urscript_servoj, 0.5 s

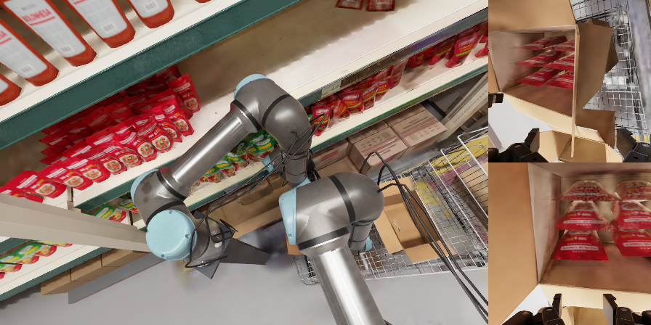R joints 135 -5 108 -181 -117 108, 262 -60 -419, 20 -46 -87, 87 49 -6, 50. L joints 66 -7 99 -185 -127 32, 466 99 -363, -20 -57 -79, 79 38 -47, 87. Camera 79 26 771, 27 37 -89, 45 -86 -23
servoj([2.3611, -0.0841, 1.8774, -3.1565, -2.0497, 1.8844]) # right
rq_move(109) # right
servoj([1.1463, -0.1177, 1.7197, -3.2369, -2.2214, 0.5640]) # left
rq_move(2) # left

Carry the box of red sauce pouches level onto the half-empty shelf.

servoj([2.4875, -0.1143, 1.8384, -2.9979, -2.0985, 2.1181]) # right
rq_move(108) # right
